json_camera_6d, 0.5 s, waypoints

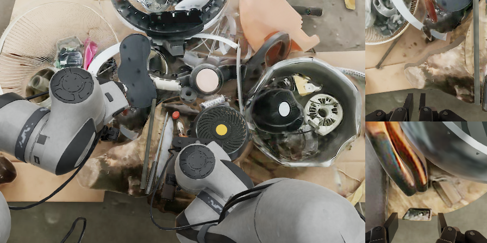R 28 175 1078, 1 28 96, 100 8 -3, 55. L -218 38 968, -11 28 95, 97 22 5, 13. Camera 1104, 0 -27 -96
{"right": {"position": [0.028, 0.175, 1.078], "rotation": [0.085, -0.956, 0.282, 0.996, 0.080, -0.030], "gripper": 0.055}, "left": {"position": [-0.218, 0.038, 0.968], "rotation": [0.196, -0.934, 0.297, 0.974, 0.220, 0.049], "gripper": 0.013}}

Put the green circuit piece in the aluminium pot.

{"right": {"position": [0.027, 0.176, 1.087], "rotation": [0.085, -0.958, 0.274, 0.996, 0.081, -0.027], "gripper": 0.056}, "left": {"position": [-0.219, 0.038, 0.968], "rotation": [0.196, -0.934, 0.297, 0.974, 0.220, 0.049], "gripper": 0.013}}
